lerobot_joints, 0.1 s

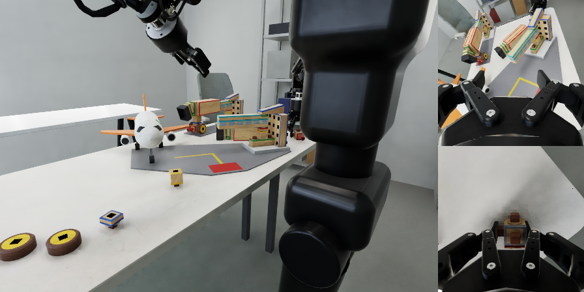R joints 71 -47 -43 59 -3 30 -20, 294 -468 15, -1 0 -100, -74 -67 1, 43. L joints -111 58 45 -104 111 22 -24, 347 117 303, 26 -81 -52, -92 -5 -39, 82. Camera -131 587 296, 62 -73 -29, -77 -64 0
{"right_j1.pos": 70.8, "right_j2.pos": -47.3, "right_j3.pos": -43.2, "right_j4.pos": 59.0, "right_j5.pos": -3.2, "right_j6.pos": 30.2, "right_j7.pos": -19.8, "right_grip.pos": 49, "left_j1.pos": -111.0, "left_j2.pos": 58.4, "left_j3.pos": 44.6, "left_j4.pos": -103.5, "left_j5.pos": 110.7, "left_j6.pos": 21.9, "left_j7.pos": -23.8, "left_grip.pos": 94}

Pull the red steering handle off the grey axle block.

{"right_j1.pos": 71.2, "right_j2.pos": -47.6, "right_j3.pos": -43.2, "right_j4.pos": 59.3, "right_j5.pos": -3.2, "right_j6.pos": 30.1, "right_j7.pos": -20.0, "right_grip.pos": 0, "left_j1.pos": -111.0, "left_j2.pos": 58.4, "left_j3.pos": 44.6, "left_j4.pos": -103.5, "left_j5.pos": 110.7, "left_j6.pos": 21.9, "left_j7.pos": -23.8, "left_grip.pos": 91}
